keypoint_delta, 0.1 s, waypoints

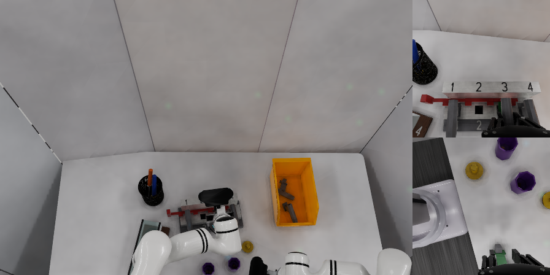R 218 1300 168, 0 100 0, 20 0 98, 37. L 45 1256 392, -3 91 42, 99 -2 12, 18. Camera 1359, 0 88 48, 100 0 0

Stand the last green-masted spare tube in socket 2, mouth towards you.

R498531499498499497500499505 L498510501483500497519500501
